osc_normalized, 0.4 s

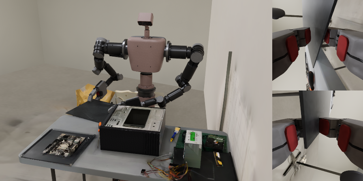R 62 -496 6, 94 -21 -27, 26 -6 96, 8. L 234 -241 2, 20 -93 -31, -7 30 -95, 40. Camera 2072 432 912, -91 -23 -34, -24 97 0

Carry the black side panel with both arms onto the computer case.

[0.000, 0.000, 0.000, 0.000, 0.000, 0.000, 0.87, 0.090, -0.022, -0.004, 0.000, -0.009, 0.000, 0.15]
